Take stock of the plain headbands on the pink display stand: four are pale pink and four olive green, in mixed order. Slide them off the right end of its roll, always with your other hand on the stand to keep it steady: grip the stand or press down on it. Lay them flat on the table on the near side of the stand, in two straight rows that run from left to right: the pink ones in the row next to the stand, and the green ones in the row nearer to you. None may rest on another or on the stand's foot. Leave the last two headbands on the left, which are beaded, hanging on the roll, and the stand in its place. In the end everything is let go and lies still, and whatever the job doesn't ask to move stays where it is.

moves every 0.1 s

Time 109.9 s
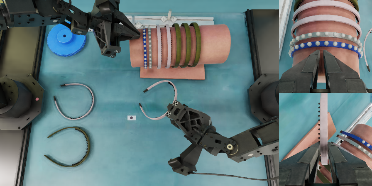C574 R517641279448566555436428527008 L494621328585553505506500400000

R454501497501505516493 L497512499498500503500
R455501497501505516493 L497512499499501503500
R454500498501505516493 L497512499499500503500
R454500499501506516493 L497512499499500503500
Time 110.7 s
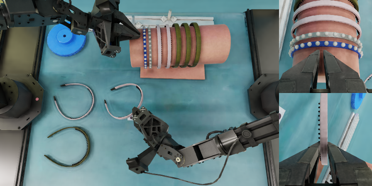C574 R491652279440549563462413532008 L494621328585553505506499400000

R482515503499501506493 L497512499499501503500
R488506501499500505493 L497512499499501503500
R493504499499500503493 L497512499498500503500
R496505496498500503493 L497512499498500503500
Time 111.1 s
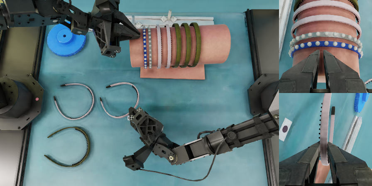C574 R488659280439548564463412531008 L494621328585553505506500400000

R498508495497501502493 L497512499499500503500
R499508494497501501493 L497512499499500503500
R500505494497500501493 L497512499499500503500
R498499494497500503519 L497512499499501503500
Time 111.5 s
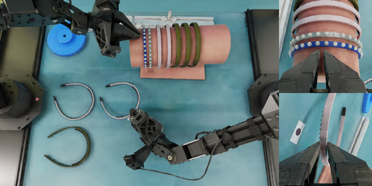C574 R489663280440549563462413532008 L494621328585553505506500400000

R498494495498500503519 L497512499499501503500
R498492497499500503514 L497512499498500503500
R497490496499500503500 L497512499498500503500
R497490496499500503500 L497512499499500503500
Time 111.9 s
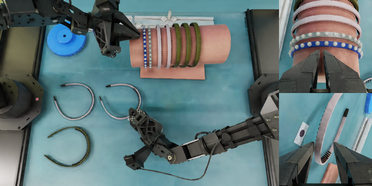C574 R489665280440550563462414534026 L494621328585553505506500400000

R498490497499500503500 L497512499499500503500
R497490497499500503500 L497512499499500503500
R499494495494500497500 L497512499499501503500
R501497493489500492500 L497512499499501503500
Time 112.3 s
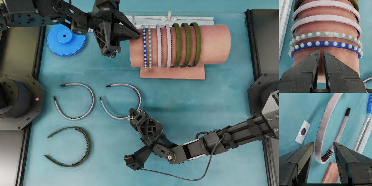C574 R490665279442552562461415535026 L494621328585553505506500400000

R500498494489500493500 L497512499498500503500
R500497496490501495500 L497512498498500503500
R500497497490501494500 L497512499499500503500
R500497495490501493500 L497512499499500503500
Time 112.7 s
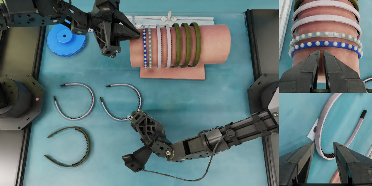C574 R492667277449567555450426545026 L494621328585553505506499400000

R499495496490501495500 L497512499499500503500
R498494497493501498500 L497512499499501503500
R496493499496501501500 L497512499499501503500
R495493501 L497512499498500503500
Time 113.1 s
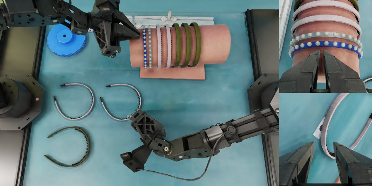C574 R493667276453572551447431550026 L494621328585553505506500400000

R495493500 L497512499498500503500
R495492499 L497512499499500503500
R494493500 L497512499499500503500
R495494501 L497512499498500503500
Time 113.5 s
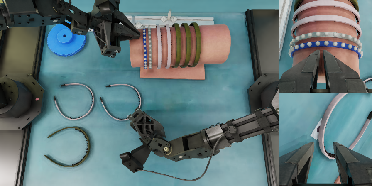C574 R492666275452572550448431550026 L494621328585553505506500400000

R497497501 L497512499499501503500
R499498501 L497512499499500503500
R499498499 L497512499499500503500
L497512499498500503500
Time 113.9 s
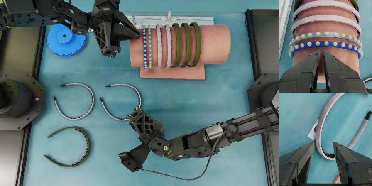C574 R492665276452572550449431551026 L494621328585553505506499400000

L497513499499501504500
L497512499499500503500
L497513499499500503500
L497513499499501503500
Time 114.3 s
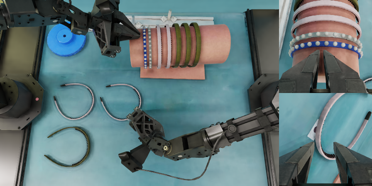C574 R492665276452572550449431551026 L494621328585553505506499400000

R505488499501495494500 L497512499499501503500
R508475497501490488500 L497512499499500503500
R518464508500489485500 L497513499499500504500
R526461520499490485500 L497513499499500504500
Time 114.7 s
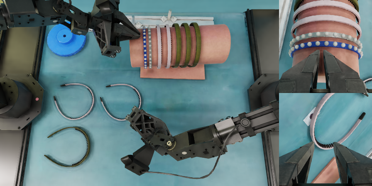C574 R494657275455577546435437542026 L494621328585553505506499400000

R533463532499490484500 L497512499499501503500
R539468536500490483500 L497512499499501503500
R542472537500490482500 L497512499499501503500
R543475536500489481500 L497513499499501503500
